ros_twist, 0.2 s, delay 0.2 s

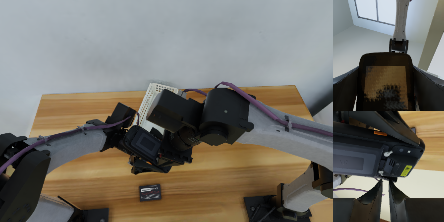R 115 53 235, 15 34 -93, -24 -90 -37, 9. L 133 42 197, -49 -86 -11, 87 -49 -2, 75. Camera -47 72 742, 52 -7 -85, -8 -100 4

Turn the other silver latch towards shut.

right_twist: {linear: {x: 0.000, y: -0.004, z: 0.001}, angular: {x: -0.03, y: 0.00, z: 0.00}}
right_gripper: {position: 0.009}
left_twist: {linear: {x: 0.000, y: 0.000, z: 0.000}, angular: {x: 0.00, y: 0.00, z: 0.00}}
left_gripper: {position: 0.034}
